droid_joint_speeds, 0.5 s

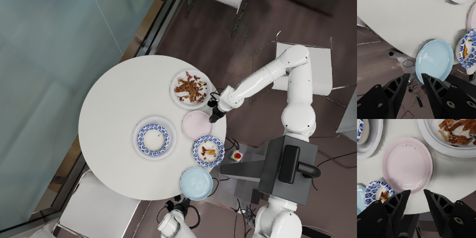R joints -32 -8 2 -125 143 23 -47, 304 -206 79, 16 28 -95, -25 -92 -31, 27. L joints -24 -26 62 -98 -106 48 -15, 320 273 77, -12 -34 -93, -32 -88 36, 24. Camera 396 123 1346, 7 -21 -98, -95 -31 0

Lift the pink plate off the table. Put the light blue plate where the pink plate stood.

[0.00, 0.08, 0.01, 0.17, 0.14, 0.10, 0.13, 0.70, 0.00, 0.00, 0.00, 0.00, 0.00, 0.00, 0.00, 0.67]
